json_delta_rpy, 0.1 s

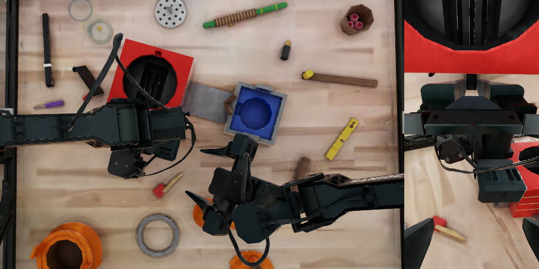R -49 15 110, 28 82 -51, 94 -34 -4, 80. L 22 149 19, -7 4 -100, -27 -96 -2, 16. Camera -4 4 865, 4 1 -100, -1 -100 -1

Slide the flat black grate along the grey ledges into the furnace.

{"left": {"position": {"x": 1.5, "y": -0.7, "z": -0.1}, "rotation": {"roll": -0.2, "pitch": -0.5, "yaw": 0.1}, "grip": 0.37}}
